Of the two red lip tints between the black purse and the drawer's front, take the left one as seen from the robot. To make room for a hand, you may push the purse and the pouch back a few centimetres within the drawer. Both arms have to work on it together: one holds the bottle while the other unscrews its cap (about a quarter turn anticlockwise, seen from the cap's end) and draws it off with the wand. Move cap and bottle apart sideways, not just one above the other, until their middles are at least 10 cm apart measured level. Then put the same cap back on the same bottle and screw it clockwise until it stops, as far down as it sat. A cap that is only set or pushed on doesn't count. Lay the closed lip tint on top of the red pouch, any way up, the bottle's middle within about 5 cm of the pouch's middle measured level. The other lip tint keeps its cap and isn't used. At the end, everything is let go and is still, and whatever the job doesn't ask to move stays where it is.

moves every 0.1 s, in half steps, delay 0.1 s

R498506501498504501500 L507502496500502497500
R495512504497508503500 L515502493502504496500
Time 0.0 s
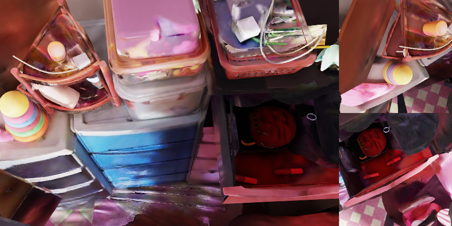C565 R577608285519590539591499458090 L396611342521587544592498460090

R494526508495516504492 L533506483503508492492
R489538512492524506492 L549504474505510485492
R487552516491534508492 L568502463509514479491
R489556518489542509500 L580500461511516472500
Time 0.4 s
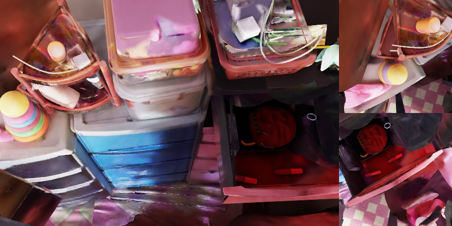C565 R574612287519592535589500453082 L400614340525587543590496456081

R496546514491538508500 L565498471509512477500
R500546513492540506495 L567496474508510475500
R498546513492542506495 L573496475509512474500
R492548512492542506500 L578500468509514474500
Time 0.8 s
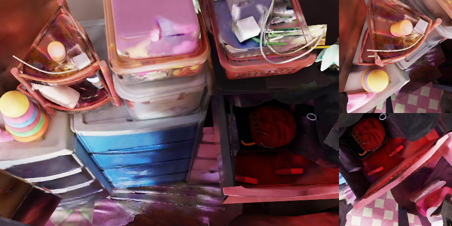C565 R572620290519594527580501440076 L411616334536583543585489449078

R492554515490544506500 L579498467509514471492
R493554514490546506500 L581494468512512468492
R492552512490544506500 L580494471511512470495
R493554511490544506492 L582494470511512470495
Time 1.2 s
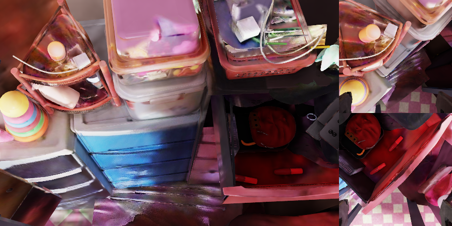C565 R569628293519597518569500427075 L423619327549577541578482440071

R491554511488544508492 L583490474512512468500
R491554511488542508500 L579492475511510470500
R489554509487542506500 L577490476512510468500
R488556508487544506500 L580486477514510467500
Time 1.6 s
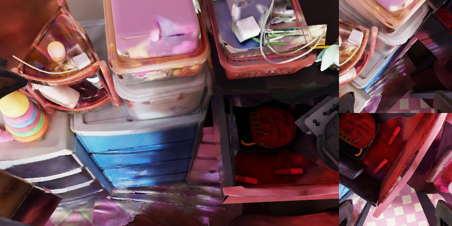C565 R567636296516598509554499416068 L436622320562570536568475431066

R487554506487542506500 L578484478514510467500
R487556506487542506492 L581482478514510467491
R485556505485542505492 L584480478513510466491
R485554505485540505495 L580482479513508466495
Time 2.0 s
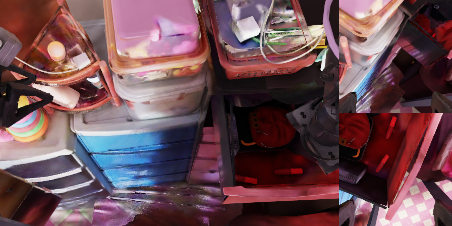C565 R565644300513599501538496408062 L448625314572561532558471424060

R483556504484540506495 L581490481513510466494
R483556504485542507500 L585496483513510466494
R484550506487540509500 L581494487511510467500
R479548510487540509500 L582494488511512464493
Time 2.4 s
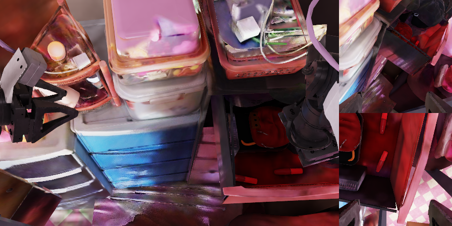C565 R563654302510599493521491403056 L460629309581552527548468419053

R478548514488542510500 L584494491512514461493
R476542515489538509500 L579494491513514463500
R476546512488540510491 L580500489512516461493
R475546511488540510491 L582498488512518458493
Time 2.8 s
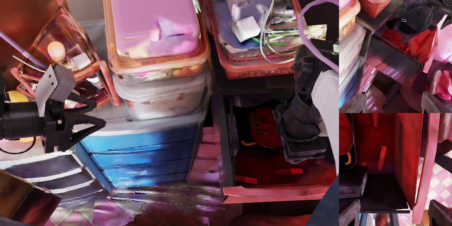C565 R561662305503599486504486401054 L471636308587543524540466415045

R475546511487538509495 L579496488512520458500
R475554508487538509494 L578498486512520458494
R477560507485538510494 L579494485515522456494
R480560504485538510500 L575492483515522456500
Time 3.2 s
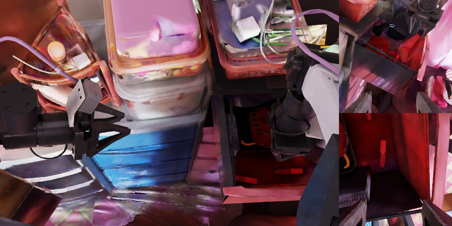C565 R559671307496598481487481403044 L483645307593533518530464411036

R483570501485536510500 L575496483515522459500
R485576497487536509500 L575492483516522457500
R486576496487534509500 L575486483516522457500
R489582491488530508500 L579474488515520459500
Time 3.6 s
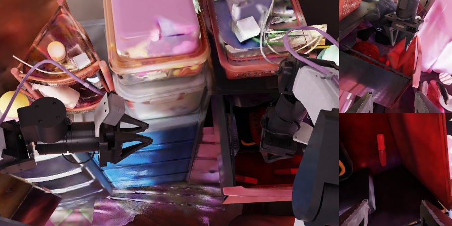C565 R557682309489597478474476407042 L493655305597523510518463409034

R494588484488526508500 L579466488516518460500
R496594480488524508500 L578470486514516464500
R496572480487518506500 L558474488512512471500
R496574480488514505500 L552484487510510478500
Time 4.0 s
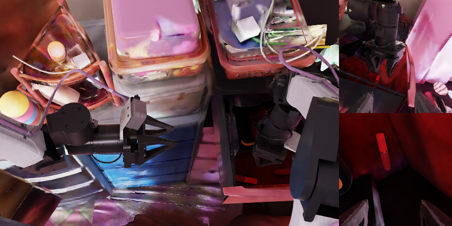C565 R556695310484596477464473411042 L505656305599510504507465407034

R496574480490512503500 L552488490509508482500
R496580477490510503500 L558494490507508484500
R496568474488510505500 L546498490507508489500
R498558476488508505500 L538500492505506490500
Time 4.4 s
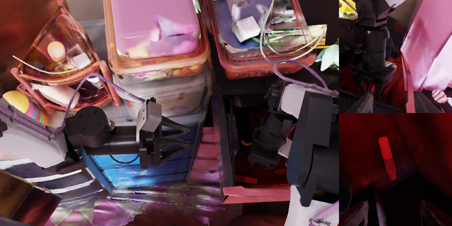C565 R556706310482596477461472412042 L513657304600504501502467406034

R497546479490506503500 L533496493505504493500
R500500500500500500500 L500500500500500500500
R500500500 L500500500
R500490500 L496502501
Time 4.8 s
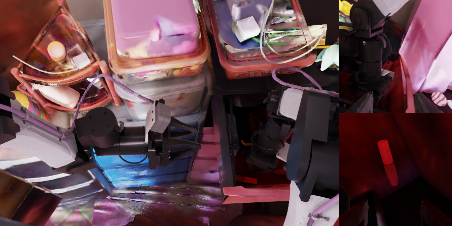C565 R557710309482596477460472413042 L516658304600503500501467406034

R499488498 L503488500
R499488496 L504486502
R499488496 L503484500
R499488496 L504484502
R499488493502496499500 L504484502
R501488489503492495500 L504484502
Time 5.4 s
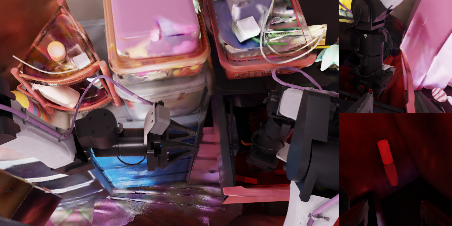C565 R557710309482596478460472413042 L516660304600505500501467406034

R506488479505482490500 L504484502
R512488471505476485500 L504484502
R515504474503468485500 L504484502
R513520481500466484500 L503484500
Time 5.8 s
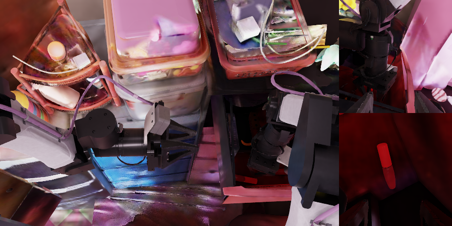C565 R557709307486597481465477409042 L516660304600505500501467406034

R514538488498466486500 L503484500
R511548485495468488500 L503484500
R509546479491474492500 L501484502
R508548472486476493500 L501484502
